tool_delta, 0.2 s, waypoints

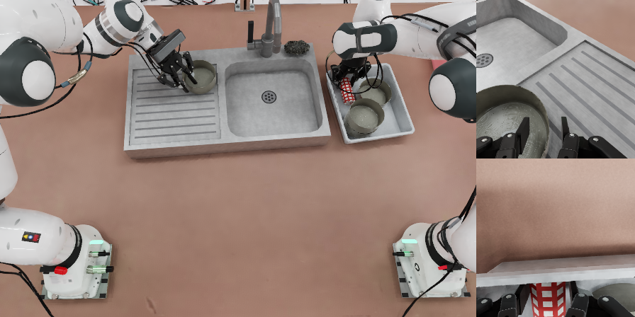R 390 1020 693, 3 98 -17, 99 -1 11, 51. L -172 929 629, 55 71 -44, -62 0 -78, 41. Camera 1037, -1 93 36, 100 1 0

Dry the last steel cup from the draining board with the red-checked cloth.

R500500500500500500499 L500500500500500500499
